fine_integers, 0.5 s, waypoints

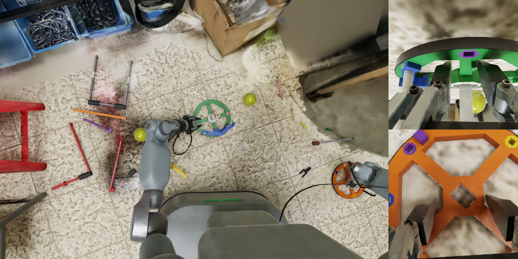R 72 -731 14, -25 -43 -87, -87 50 0, 57. L 380 70 11, 17 -68 -71, 97 24 0, 28. Camera 293 200 1105, 5 -9 -100, -1 -100 9
7216,-73141,1420,13320,-23104,3598,5724,38047,6970,1057,15113,19314,-6209,2778

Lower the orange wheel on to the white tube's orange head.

6948,-73298,1241,13261,-23106,3549,40,38044,6970,1054,15122,19316,-6215,2788
